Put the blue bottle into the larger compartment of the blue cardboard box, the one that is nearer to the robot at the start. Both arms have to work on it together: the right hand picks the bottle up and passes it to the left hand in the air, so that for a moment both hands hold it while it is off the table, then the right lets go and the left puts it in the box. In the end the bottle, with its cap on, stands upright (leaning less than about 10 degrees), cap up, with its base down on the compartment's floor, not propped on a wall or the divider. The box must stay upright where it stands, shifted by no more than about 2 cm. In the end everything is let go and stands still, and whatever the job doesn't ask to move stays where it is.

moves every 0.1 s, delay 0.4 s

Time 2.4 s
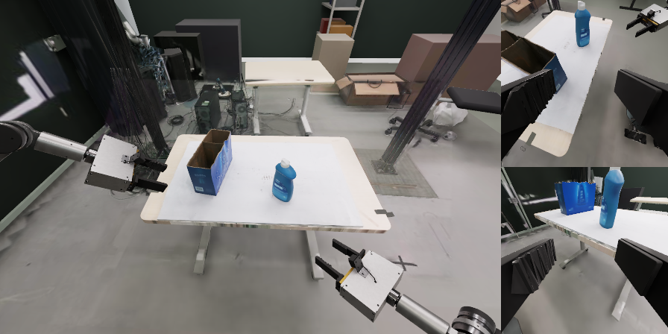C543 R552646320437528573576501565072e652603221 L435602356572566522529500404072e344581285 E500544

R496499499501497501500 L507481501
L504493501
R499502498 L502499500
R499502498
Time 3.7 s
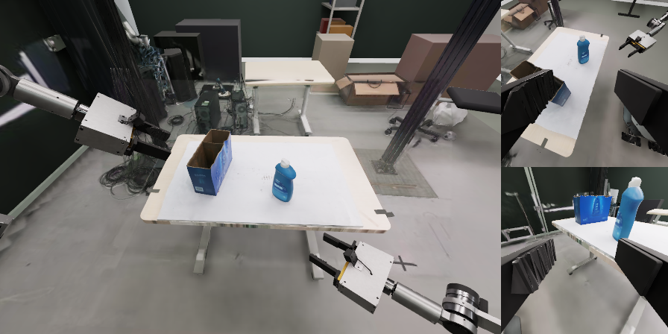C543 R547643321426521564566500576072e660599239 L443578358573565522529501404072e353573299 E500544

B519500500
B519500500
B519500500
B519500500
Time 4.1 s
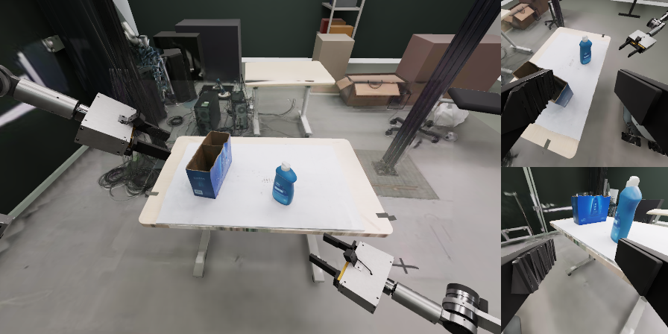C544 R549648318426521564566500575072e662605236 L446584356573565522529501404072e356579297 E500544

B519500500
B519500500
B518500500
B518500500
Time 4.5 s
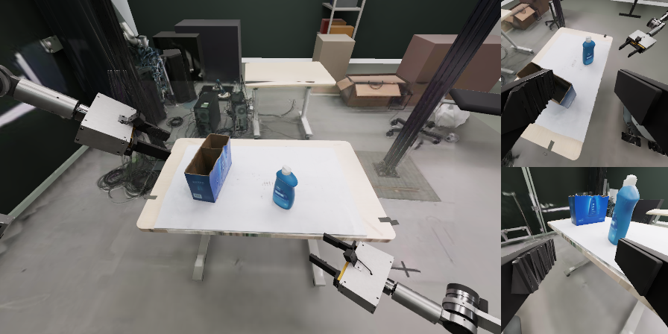C544 R548647320426521564566500575072e661603237 L445582358573565522528501404072e355577298 E500544

B518500500
B519500500
B519500500
B519500500
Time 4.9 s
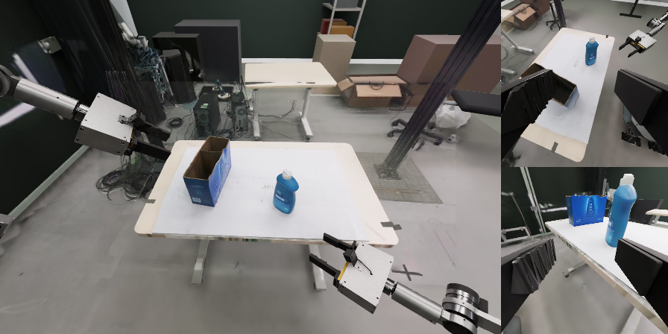C544 R547647318426521564565500576072e660603236 L444582355573565522529501404072e354577296 E500544

B519500500
B519500500
B519500500
B519500500
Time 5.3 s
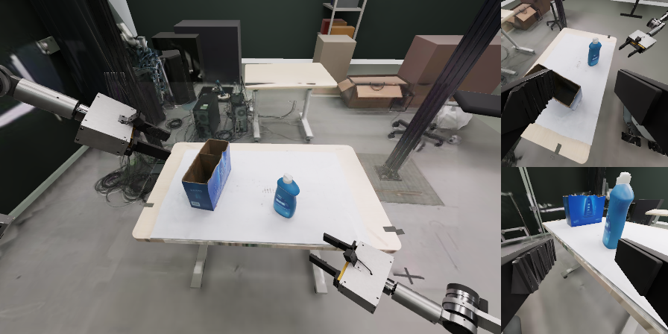C543 R548646320426521564566500575072e661602238 L445581358573565522529501404072e354576298 E500544

B518500500
B518500500
B518500500
B519500500
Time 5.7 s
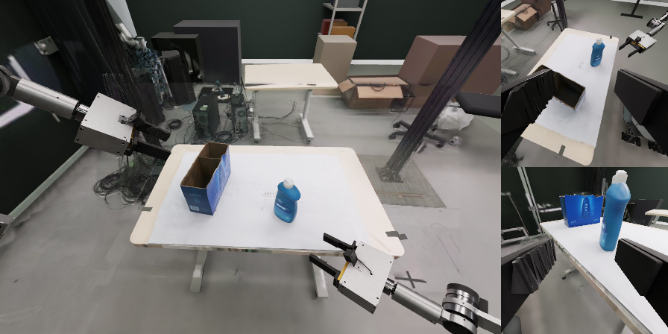C544 R552643321427521565567500574072e663600237 L449579360573565521527501404072e358574303 E500544

B519500500
B519500500
B519500500
B519500500
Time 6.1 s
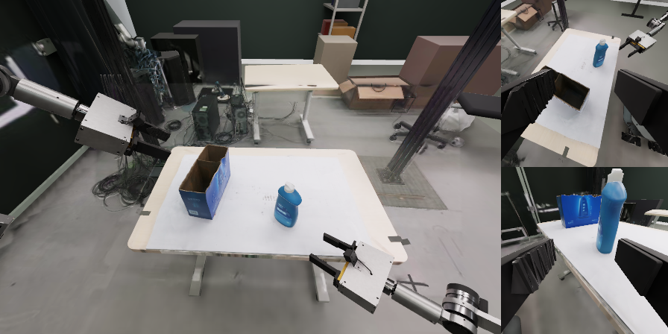C544 R548647318426521564566500575072e661603235 L445582355573565522529501404072e355577296 E500544

B519500500
B519500500
B518500500
B518500500
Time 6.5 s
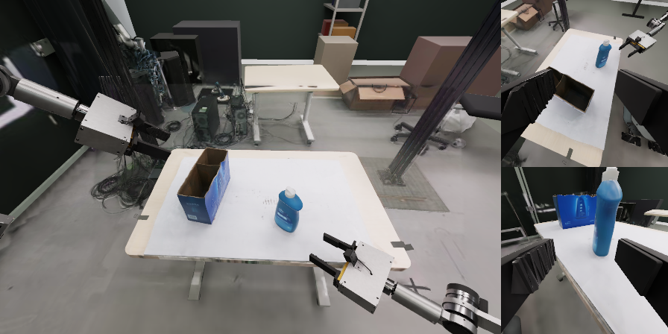C543 R550645318427521565567500575072e662602234 L448581357573565521527501404072e356576299 E500544

B518500500
B519500500
B519500500
B519500500
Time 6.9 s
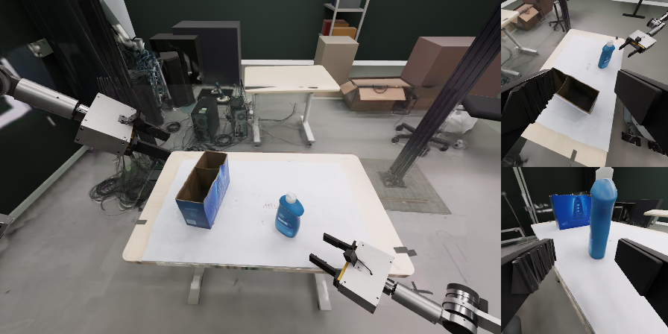C544 R544650317427521565566500575072e656607233 L442586355573565521528501404072e351580297 E500544

B519500500
B519500500
B519500500
B519500500
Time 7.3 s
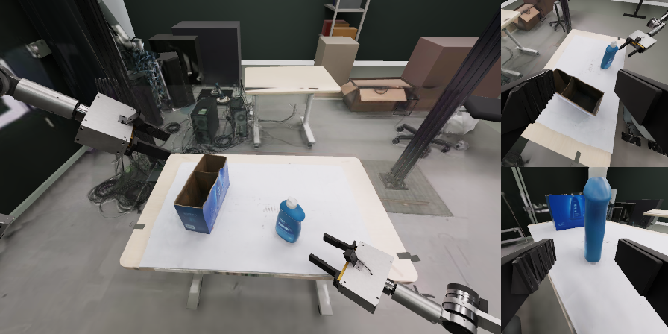C543 R548645318427521565566500575072e660601234 L446581356573565521528501404072e355575298 E500544

B513500500
B508500500
hold
hold
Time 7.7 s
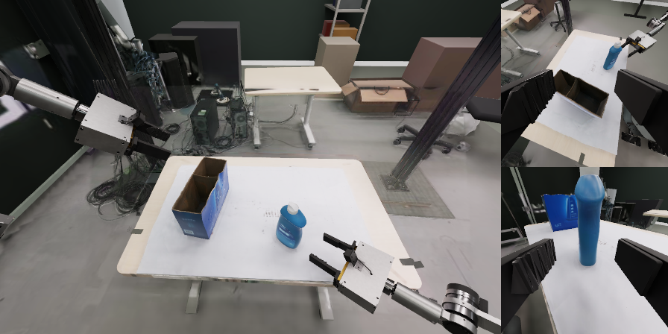C544 R550647319426521564565500576072e663603237 L446582357573565522529501404072e356577297 E500544

hold
hold
R491503509
R481507517
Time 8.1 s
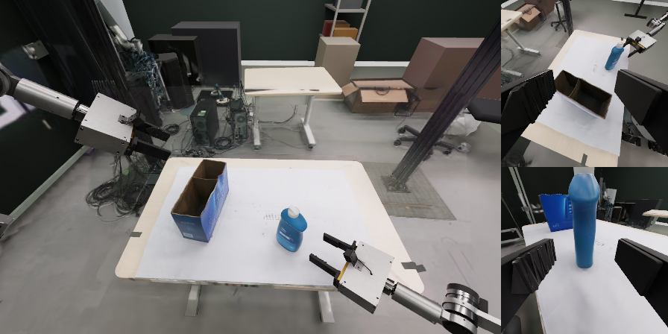C544 R550648318427521565566500575072e662605236 L447584356573565522528501404072e356578297 E500544

R475506521
R473507522
R473507522
R475506520
R480504517
R483503514
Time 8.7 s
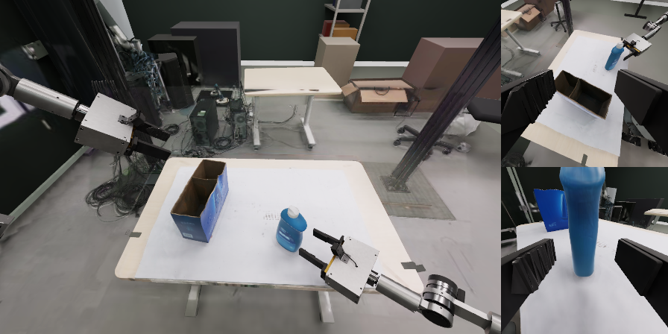C544 R542651324427521565566500575072e656610241 L447584356573565522528501404072e356578297 E500544

R491502507
R497500502
hold
hold
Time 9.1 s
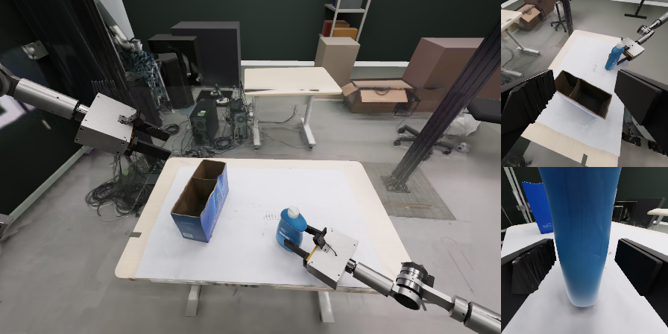C544 R533654332427521565566500575072e648616248 L447584356573565522528501404072e356578297 E500544

hold
hold
R500500500500499500460
R500500500500499500460
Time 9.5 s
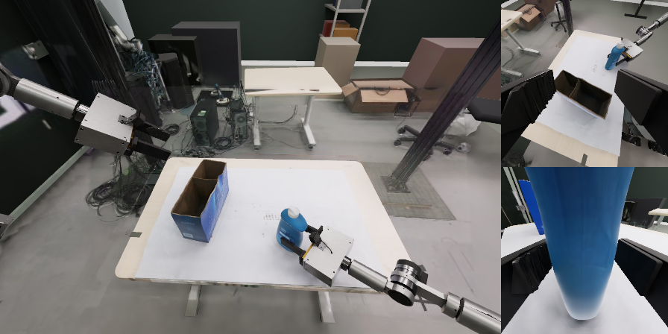C544 R532654334427521565566500575072e646617249 L447584356573565522528501404072e356578297 E500544

R500499500500500500460
R500500500500500500460
R500500500500500500460
R500500500500500500460
R500492500 L514500497500497500500
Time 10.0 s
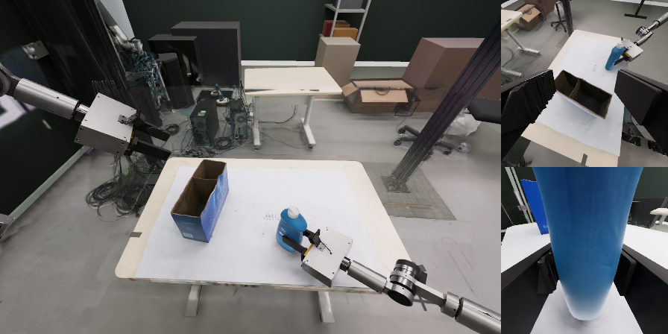C544 R531655333426521564565500576045e646617250 L447584356573565522528501404072e356578297 E500544

R500483500 L529499494500495500500
R499472502500501500490 L546499490500494500500
R498465503500503500490 L557498488500493500500
R494461508500507500490 L563498486501493500500
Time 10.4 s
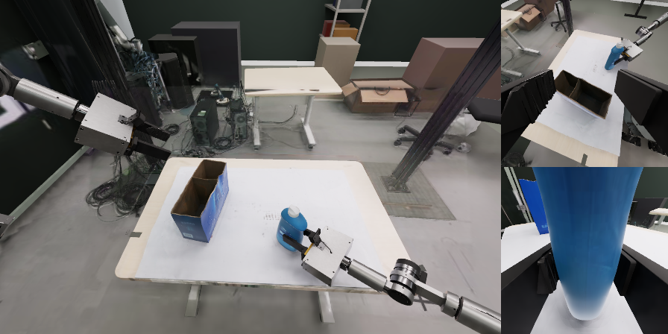C544 R532655334426521564566500575045e646617250 L447584356573565522528501404072e356578297 E500544

R491460512500509501490 L564497485501492500500
R488461517500513502490 L564497485501492500500
R485465520500516501490 L565496485501493500500
R485470518500515501490 L564497485500493500500
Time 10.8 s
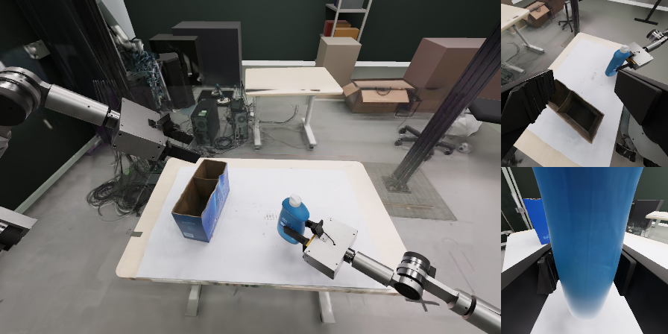C544 R531642335429522567568499573045e643618246 L468583352570565530540499408072e368580303 E500544

R486473516500513501490 L562497486500493500500
R489480513500510501490 L549497488501495500500
R491484509500507502490 L536498490501496500500
R496492504500503501490 L518499496
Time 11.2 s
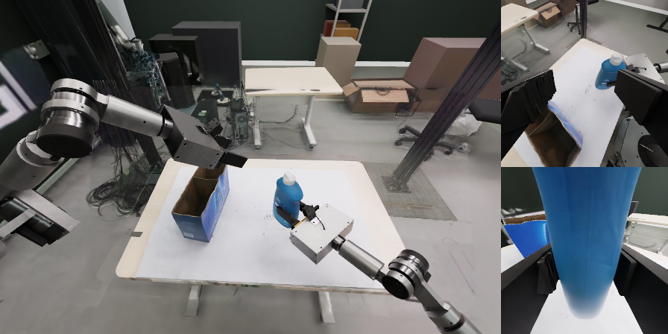C544 R526628342443522579581499559045e619629234 L495582346566564539552499415072e390579309 E500544

R498497501 L505499498
hold
hold
hold
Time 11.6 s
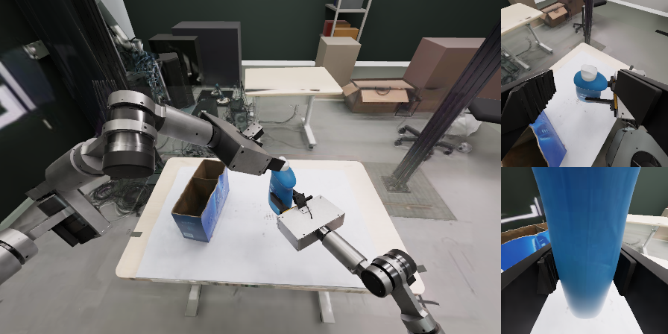C544 R522621347454522586588500548045e597631229 L513581342562564545559499419072e409576311 E500544

L506507504500500501488
L511513508500500501488
L512514509
L511514509
L510512507
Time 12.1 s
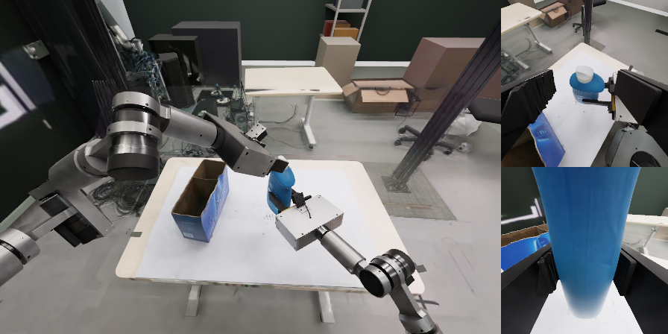C544 R521620347453522586588501548045e596631228 L514581341562564545559500419072e410576310 E500544

L509511506
L509510506
L509510506
L505506503500500500460
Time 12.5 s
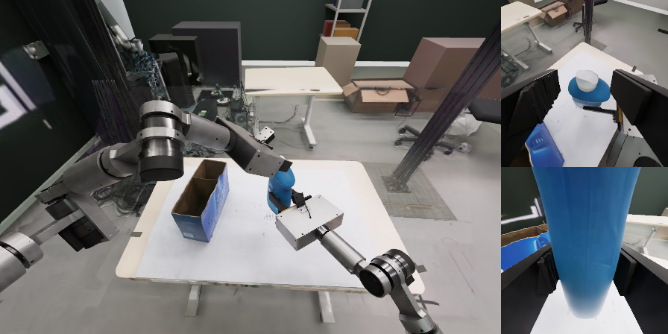C544 R521620347454522586588501547045e596631228 L518587346562565545559500419061e413578309 E500544

L501502501500500500460
L500500500500500500465
L500500500500500500471
L500500500500500500471
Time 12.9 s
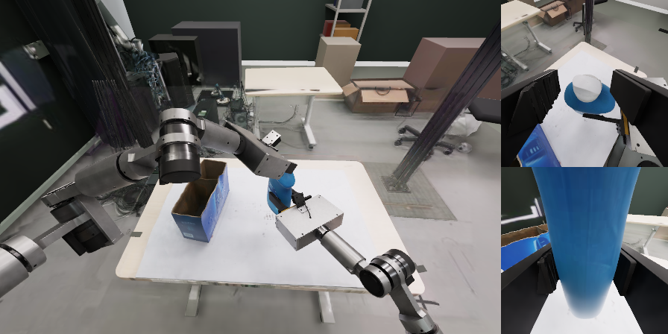C544 R521620347454522586588501547045e596631228 L522590348562565545559500419061e415579309 E500544

L500500500500500500471
hold
hold
hold
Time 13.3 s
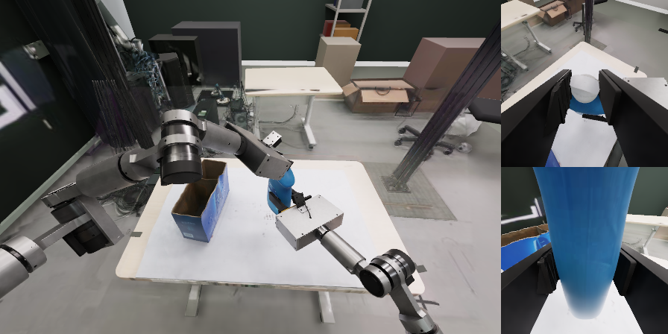C544 R521620347454522586588501547045e596631228 L522591348562565545559500419030e415579308 E500544

hold
R500500500500500500528
R500500500500500500528
R500501500500500500518
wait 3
R507502489 L496491507
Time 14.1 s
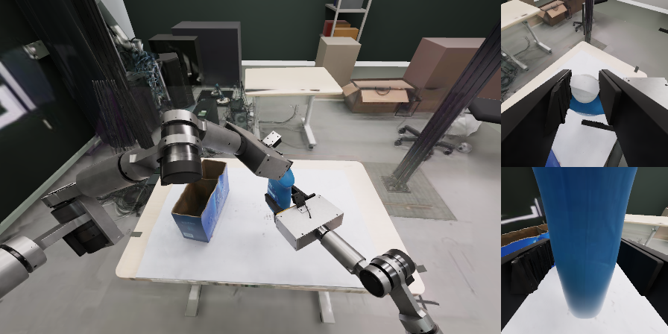C544 R521620347454522586588501547073e596631228 L522591348561565545559500419030e415579308 E500544

R513504477 L491482513500501500490
R523511466499499500500 L475476513500506500490
R531514459499498500500 L461475512500511500490
R542521474499492499500 L452479508500515499490
R548526490499486499500 L447484502500517499490
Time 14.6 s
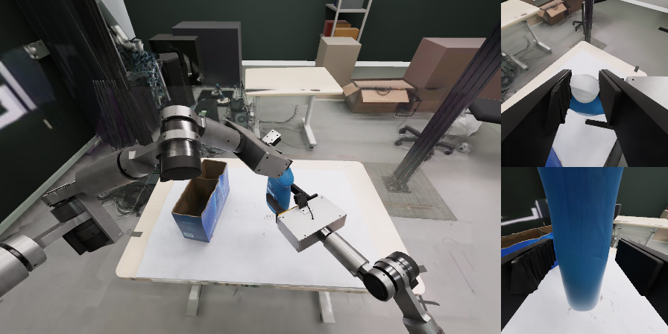C544 R522619346454520586588500547073e597631227 L522591349561565544559500419030e415578309 E500544

R542521499501488498500 L443488502500518500490
R531517500500491498500 L443491502499518500490
R515510500499495499500 L444494501499517499490
R505504501 L444496501499518499490
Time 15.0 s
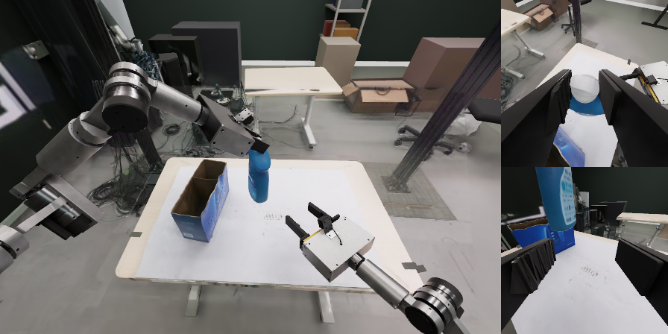C544 R537625332446520582584502555073e623626218 L505580353569565532541501409030e400575312 E500544

L445498501499518499490
L448498502499516499490
L461499501500512500490
L472499501500509499490
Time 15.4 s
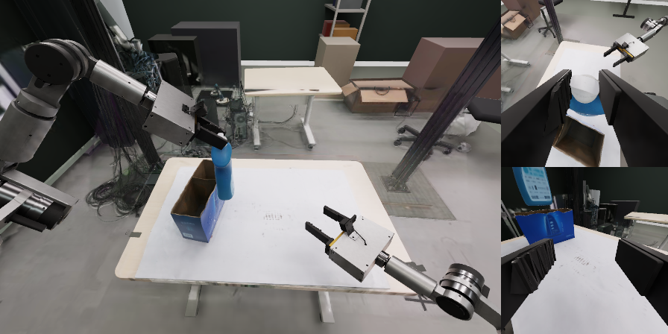C544 R548631332438522575577500564073e650615228 L481578353575566511513501401030e384574310 E500544

L486499500500505499490
Re497502496 L497499501
Re497502496
hold
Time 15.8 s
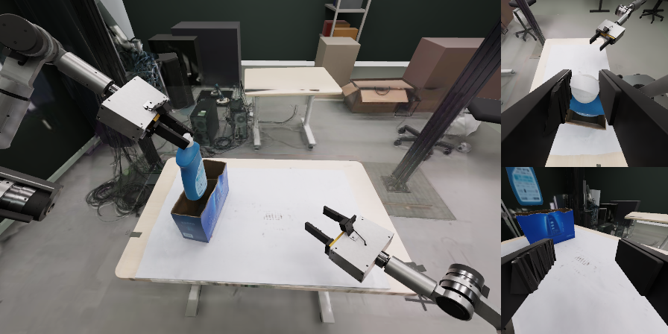C544 R548631332438522575577500564073e650615228 L461578353575566493491500400030e378571310 E500544

hold
hold
hold
L501511501500497500490
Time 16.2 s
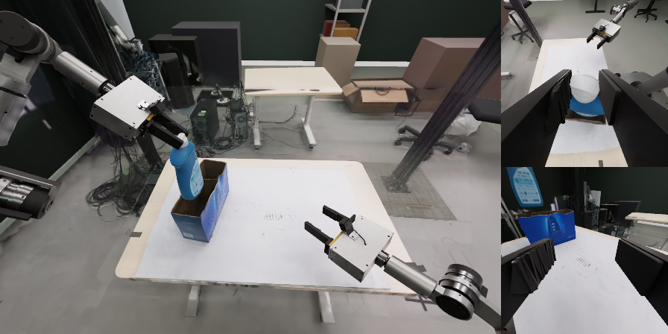C544 R547630332437521575577501564073e649615228 L459578354575565491488500401030e377571310 E500544

L502523501500495500490
L501537500
L499545500
L499549499
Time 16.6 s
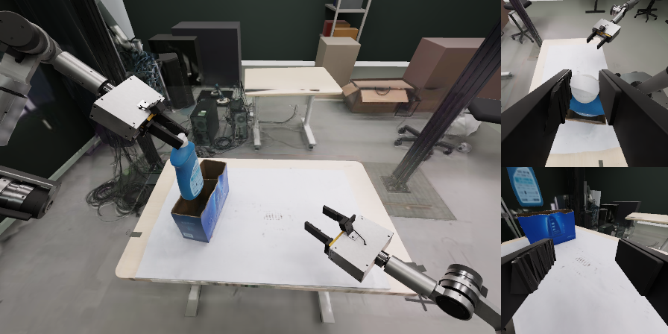C544 R547630332437521575577500564073e649615228 L459578354576565492489500401030e377572309 E500544

L500550498
L500550498
L499550499
L499542499
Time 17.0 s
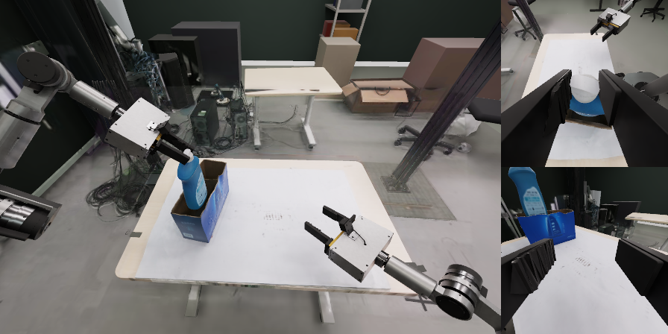C544 R547630332437521575577500564073e649615228 L459594354576565495493501400030e374581305 E500544

L500535498
L500523499
L500515499
L500511500
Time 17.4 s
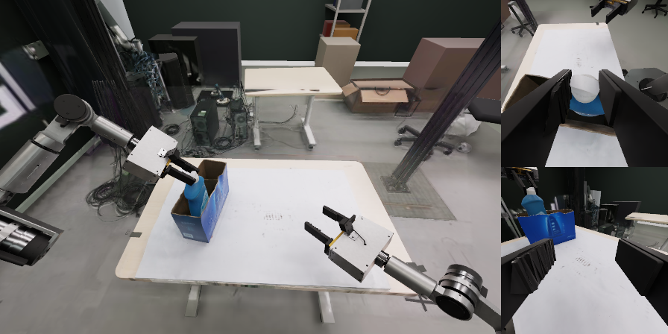C544 R547630332437521575577500564073e649615228 L459614354576565495492500400030e373590300 E500544

L500511500
L500507500
L500502499
hold
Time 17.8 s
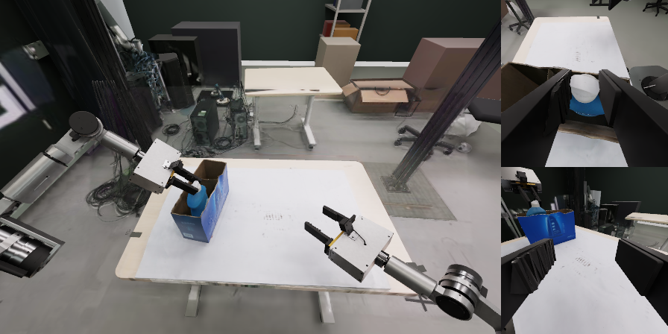C544 R547631332437521575577500564073e649615228 L459623354576565494492500400030e373594297 E500544

hold
hold
L500500500500500500531
L500500500500500500531
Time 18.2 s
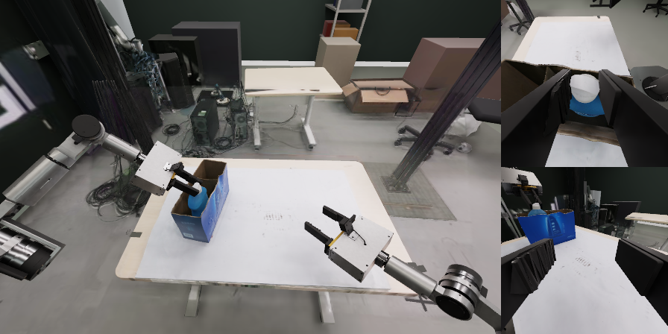C544 R547630332437521575577500564073e649615228 L460624354576564495493500400030e373595296 E500544

L500500500500500500519
hold
hold
hold
L494492500
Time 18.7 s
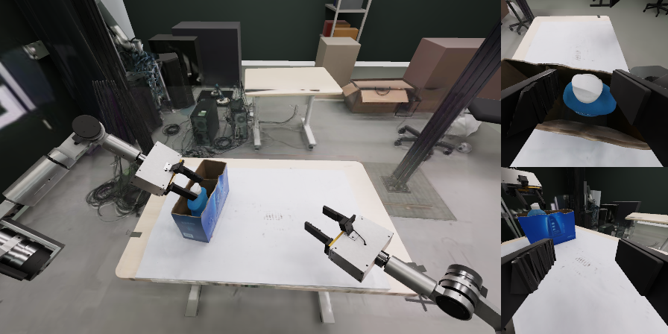C544 R547630332437521575577500564073e649615228 L459625354576565495493500400060e373595296 E500544

L489484501
L484476503
L481472502
L479471502
L479471503
L483475503
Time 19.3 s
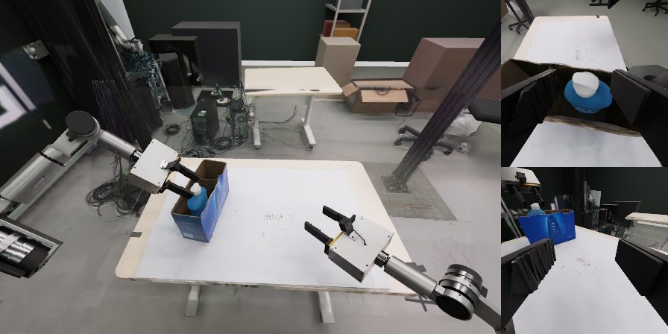C544 R547630332437521575577500564073e649615228 L457622354576565494492500400060e372594297 E500544

L487480502
L494490501
L499497501
hold
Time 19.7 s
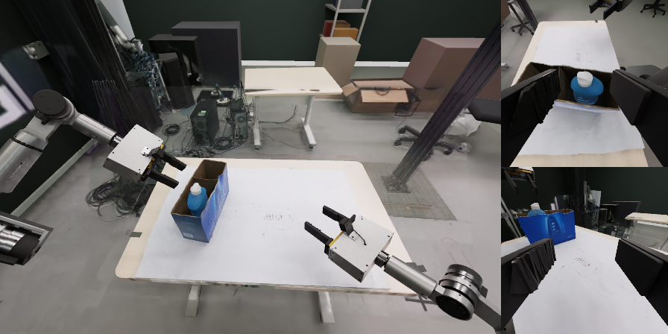C544 R547630332437521575577500564073e649615228 L448609354576565494492500400060e368589298 E500544

hold
hold
hold
hold
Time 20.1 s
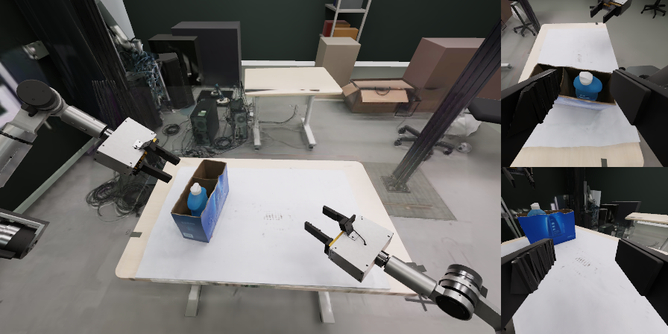C544 R547630332437521575577500564073e649615228 L445605355576565495493501400060e367587299 E500544

hold
hold
hold
hold
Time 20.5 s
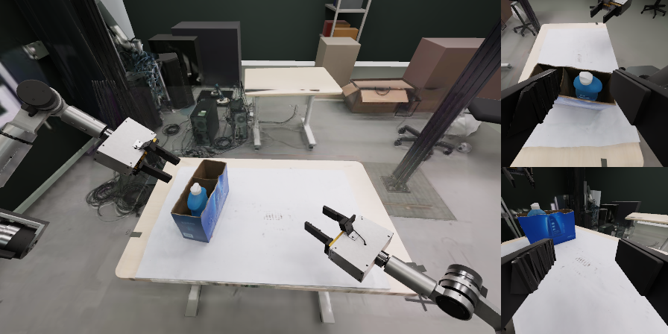C544 R547630332437521575577500564073e649615228 L445605355576565495493501400060e367587299 E500544

hold
hold
hold
